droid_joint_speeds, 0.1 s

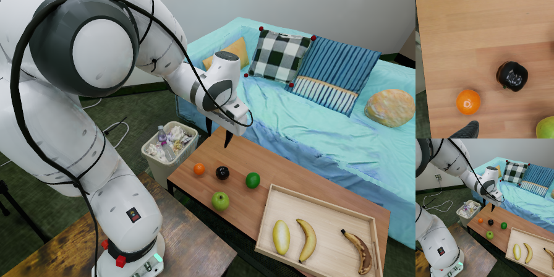R joints -8 -12 13 -150 6 140 48, 424 44 269, 2 3 -100, -3 -100 -3, 74. Camera -72 -304 889, 55 44 -71, 65 -76 3

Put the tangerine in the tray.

[0.11, 0.71, 0.17, -0.02, -0.56, 0.68, 0.72, 0.08]
